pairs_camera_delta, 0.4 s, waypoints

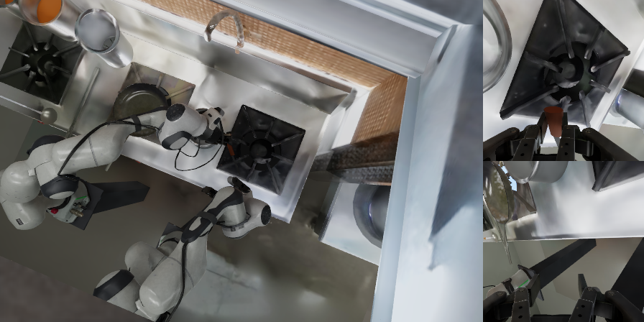R -148 143 1162, -66 -12 74, 60 52 61, 54. L -62 -82 1177, 48 23 85, 88 -13 -46, 23. Camera 1383, 0 -6 -100

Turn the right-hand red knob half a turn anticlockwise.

R: position x=+17 y=+61 z=+52 rotation rx=-15.6 ry=-29.7 rz=+26.6 | L: position x=+31 y=-11 z=-1 rotation rx=+22.9 ry=+6.0 rz=+4.5 grip=-23
